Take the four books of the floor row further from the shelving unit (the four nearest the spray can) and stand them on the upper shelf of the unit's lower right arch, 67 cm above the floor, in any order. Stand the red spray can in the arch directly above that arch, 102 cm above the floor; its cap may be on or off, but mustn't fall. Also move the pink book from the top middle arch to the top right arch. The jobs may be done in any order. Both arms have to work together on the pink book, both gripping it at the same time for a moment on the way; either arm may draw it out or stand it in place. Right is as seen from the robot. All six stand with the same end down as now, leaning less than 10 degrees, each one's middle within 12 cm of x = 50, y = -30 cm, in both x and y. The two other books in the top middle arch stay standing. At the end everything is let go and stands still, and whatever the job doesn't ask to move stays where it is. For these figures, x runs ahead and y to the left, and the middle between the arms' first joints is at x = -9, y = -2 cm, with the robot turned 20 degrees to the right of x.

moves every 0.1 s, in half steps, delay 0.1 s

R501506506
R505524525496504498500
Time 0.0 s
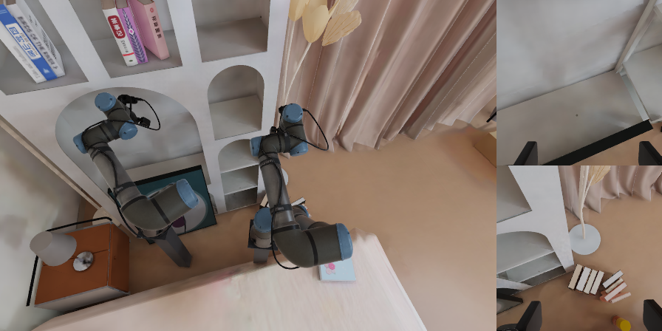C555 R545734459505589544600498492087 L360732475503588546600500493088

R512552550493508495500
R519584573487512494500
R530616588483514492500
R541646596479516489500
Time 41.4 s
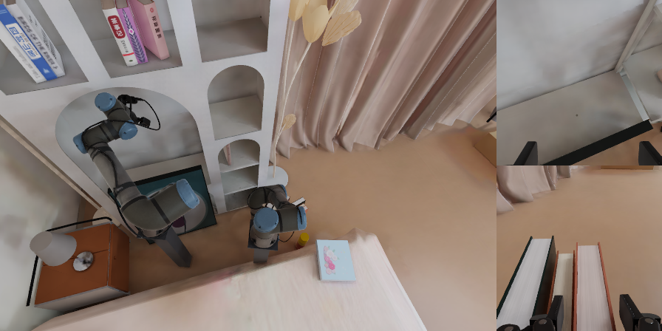C555 R598970461578543545550500414052 L360732475503588546600500493088

R502506498
R502506498
R502506500
R502506500
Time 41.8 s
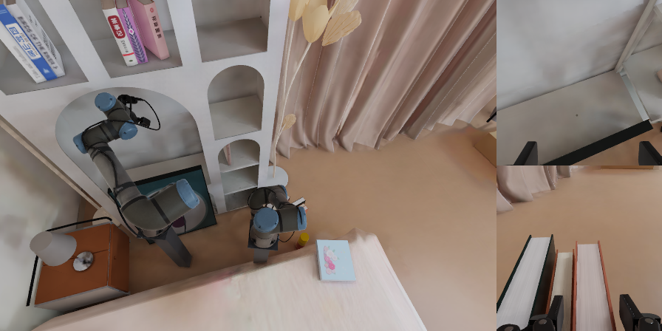C555 R598971461578543545550500414052 L360732475503588546600500493088

R502506500
R502508498
R502506498
R504506498
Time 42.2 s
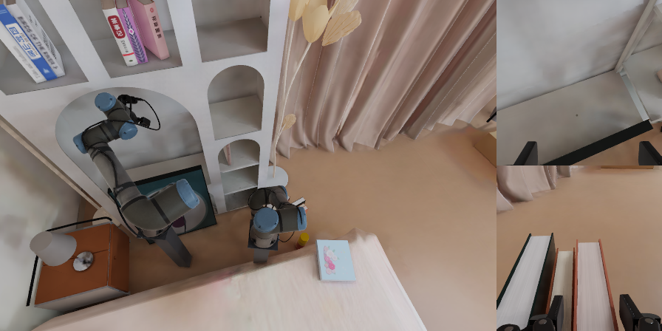C555 R599972462578543545550500414052 L360732475503588546600500493088

R504506498
R502506498
R502506498
R500504498
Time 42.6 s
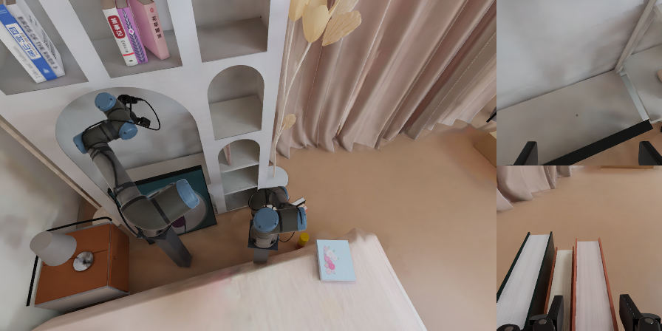C555 R599973462578543545550500414052 L360732475503588546600500493088

hold
hold
hold
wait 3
R500500500500500500460
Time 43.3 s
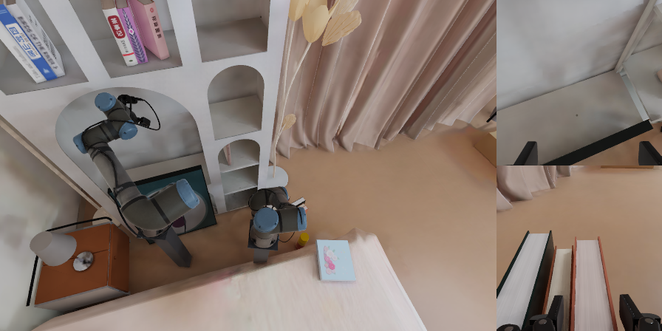C555 R599974462578543545550500414052 L360732475503588546600500493088

R500500500500500500460
R500500500500500500460
R500500500500500500464
R500500500500500500464
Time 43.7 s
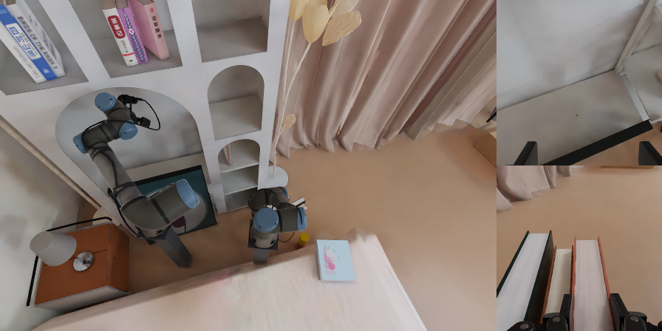C555 R599974462578543545550500414036 L360732475503588546600500493088

R500500500500500500464
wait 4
R500490500
R502480500
R502472498
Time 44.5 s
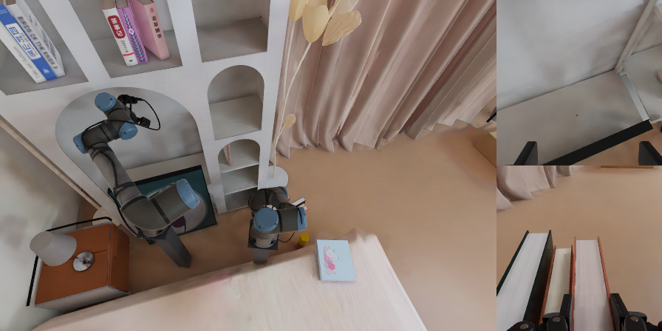C555 R599973461578544545550499414036 L360732475503588546600500493088

R504470500
R504470497
R506470497
R507470495
